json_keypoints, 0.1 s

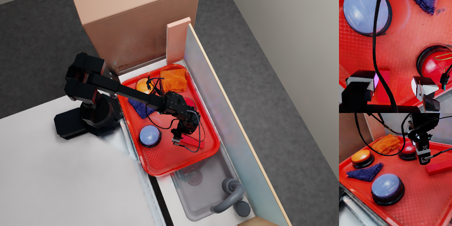R 255 -162 83, -3 -1 -100, 57 82 -2, 50. Camera 161 -304 831, 10 26 -96, 94 -35 0
{"arm": {"points": [258.7, -161.4, 202.9, 235.4, -190.7, 83.7, 275.4, -133.7, 82.2]}}

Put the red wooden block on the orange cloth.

{"arm": {"points": [260.6, -165.5, 201.6, 237.4, -193.3, 82.0, 279.4, -137.7, 81.3]}}
